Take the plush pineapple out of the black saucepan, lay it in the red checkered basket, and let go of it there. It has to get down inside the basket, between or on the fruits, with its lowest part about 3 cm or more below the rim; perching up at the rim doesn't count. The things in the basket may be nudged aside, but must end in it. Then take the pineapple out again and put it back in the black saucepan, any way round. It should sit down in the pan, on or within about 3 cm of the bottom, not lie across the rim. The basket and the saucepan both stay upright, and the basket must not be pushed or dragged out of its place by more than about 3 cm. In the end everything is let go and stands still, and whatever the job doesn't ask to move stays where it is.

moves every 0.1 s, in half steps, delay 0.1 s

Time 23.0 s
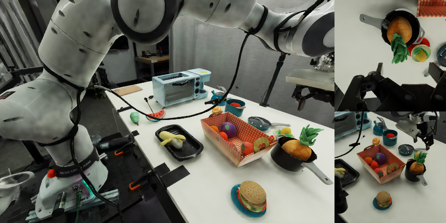C529 R622568343521598505463504593088e488492333

R494496493
R497498495
hold
hold
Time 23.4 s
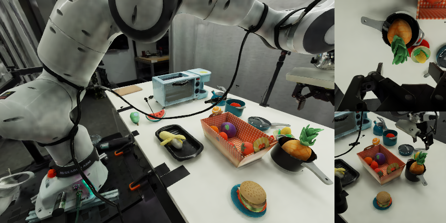C529 R621567342520598504464504593089e488491333

hold
hold
hold
hold
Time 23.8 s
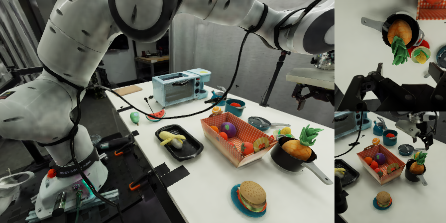C529 R621568342520598504464504593089e488491333

hold
hold
hold
hold
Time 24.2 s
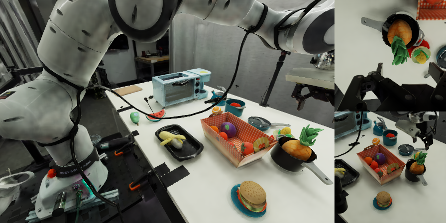C529 R621568342520598504463504593089e488491333

hold
hold
hold
hold
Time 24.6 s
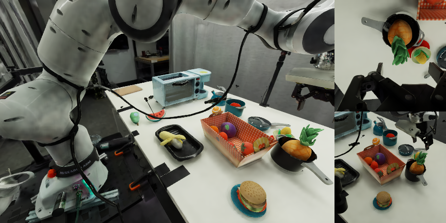C529 R621568342520598503463504593089e488491333

done
